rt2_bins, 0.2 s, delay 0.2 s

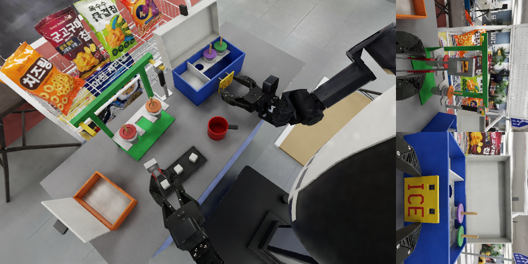R 433 -271 56, 98 -13 -17, -13 -99 0, 78. L 356 177 161, 93 -28 -23, -29 -96 2, 26. Camera 197 207 704, 26 -33 -91, -79 -62 0

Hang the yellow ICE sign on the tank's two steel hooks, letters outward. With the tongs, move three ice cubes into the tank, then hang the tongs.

0 130 128 128 128 128 128 153 128 128 128 128 128 128 189
